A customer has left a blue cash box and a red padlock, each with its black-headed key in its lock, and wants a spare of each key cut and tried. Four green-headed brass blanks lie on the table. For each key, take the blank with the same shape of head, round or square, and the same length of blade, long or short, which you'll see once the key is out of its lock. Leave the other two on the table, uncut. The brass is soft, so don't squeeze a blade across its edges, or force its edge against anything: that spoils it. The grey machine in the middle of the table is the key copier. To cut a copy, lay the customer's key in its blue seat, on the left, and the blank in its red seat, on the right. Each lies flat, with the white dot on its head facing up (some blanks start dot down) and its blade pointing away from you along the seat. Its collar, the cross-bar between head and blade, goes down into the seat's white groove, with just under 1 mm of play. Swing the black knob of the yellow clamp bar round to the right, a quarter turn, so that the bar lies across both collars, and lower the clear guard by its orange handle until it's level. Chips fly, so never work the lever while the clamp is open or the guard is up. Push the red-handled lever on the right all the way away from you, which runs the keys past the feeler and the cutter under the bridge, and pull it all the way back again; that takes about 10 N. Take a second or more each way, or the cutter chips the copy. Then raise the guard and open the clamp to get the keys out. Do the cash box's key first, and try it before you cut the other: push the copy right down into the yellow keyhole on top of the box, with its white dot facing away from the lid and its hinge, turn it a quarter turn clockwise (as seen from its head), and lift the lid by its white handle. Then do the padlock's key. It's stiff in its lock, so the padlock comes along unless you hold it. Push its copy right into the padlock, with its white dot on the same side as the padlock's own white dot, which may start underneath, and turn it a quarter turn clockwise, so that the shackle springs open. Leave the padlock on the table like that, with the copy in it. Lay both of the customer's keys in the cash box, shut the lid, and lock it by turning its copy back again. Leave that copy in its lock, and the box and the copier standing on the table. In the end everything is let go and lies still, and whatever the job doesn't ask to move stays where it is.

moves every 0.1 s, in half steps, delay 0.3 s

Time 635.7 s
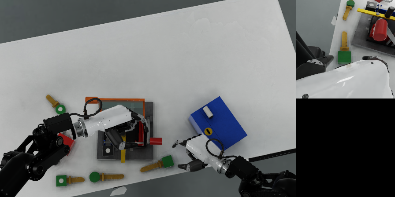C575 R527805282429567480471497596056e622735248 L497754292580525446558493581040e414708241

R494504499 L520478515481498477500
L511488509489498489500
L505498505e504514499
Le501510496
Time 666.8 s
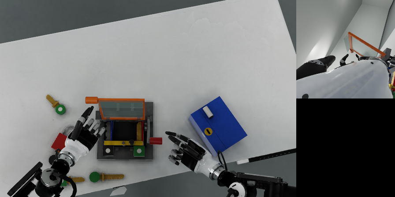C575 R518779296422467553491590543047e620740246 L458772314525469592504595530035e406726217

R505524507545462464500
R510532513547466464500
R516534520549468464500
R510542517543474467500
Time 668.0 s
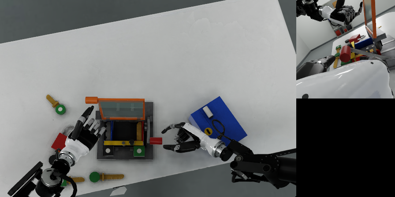C575 R515796295401507489493545589047e615734262 L459772315525469592504595531035e406726217

R490502499 L499496510500500500508
R480502497 L497492520500500500508
R474500497 L501490522500500500506
R472500496500500500500 L505492523
R476500497 L508494517
R482498498 L506494513
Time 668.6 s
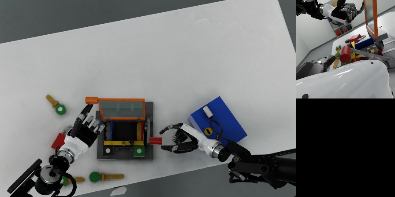C575 R513797295401507489493545589047e614735262 L458771317524469592504595530040e407726218

R492498499 L505496507
L502498502
hold
hold
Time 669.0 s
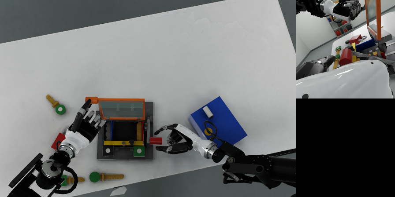C575 R509797294401507489493545589047e612736263 L459770320524469592504595530041e408726220

L502500500500502500460
L502500500500502500460
L500500500500500500484
L500500500500500500486
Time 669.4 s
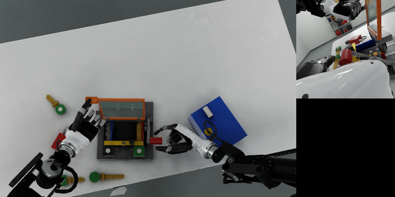C575 R509797294401507489493545589047e612736263 L459769321524470592504595530031e408726221

L500500500500500500485
L500500500500500500485
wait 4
L499498490
L501496480
L500496468
L499496462
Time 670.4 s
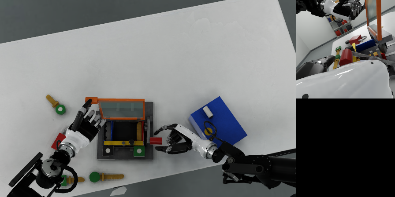C575 R509797294401507489493545589047e612736263 L459769320525470592504595530020e408726220

L499500449
L498502441
L498510437498502500490
L498516437
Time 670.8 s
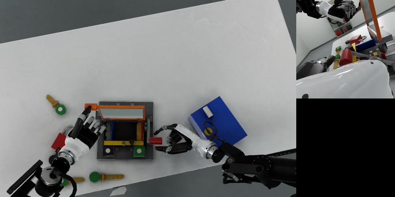C575 R509797294401507489493545589047e612736263 L459769314524470592504595530020e405724216

L498524439
L498528441496500499490
L499536443
L499540447
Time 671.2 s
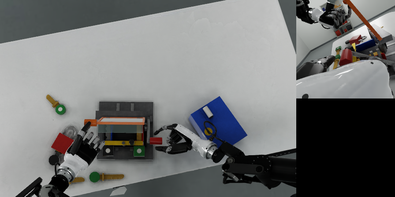C575 R509797294401507489493545589047e612736263 L459771302525470592504595530020e403723209

L498546453
L498552455
L499556464496498499490
L498560467
